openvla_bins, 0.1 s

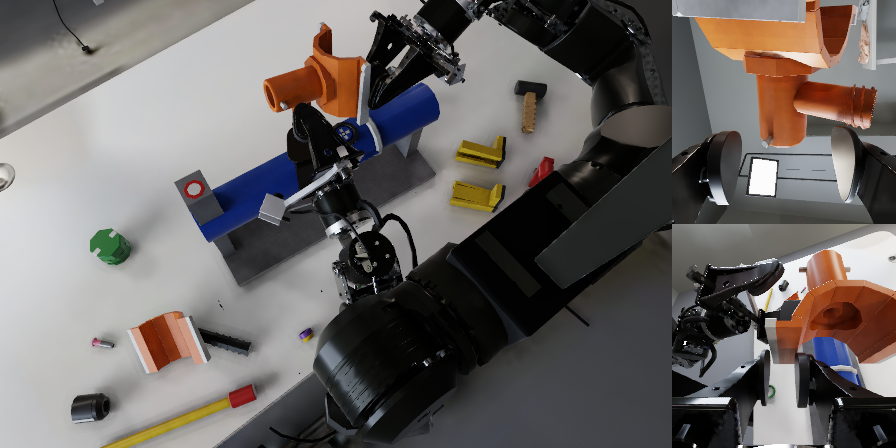R 44 -164 607, -60 72 34, -48 -67 57, 23. L -45 -124 592, -44 -89 12, -23 24 95, 65. Camera 852, 0 -37 -93

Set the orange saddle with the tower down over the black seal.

128 128 128 128 128 128 32 123 122 129 129 126 130 195
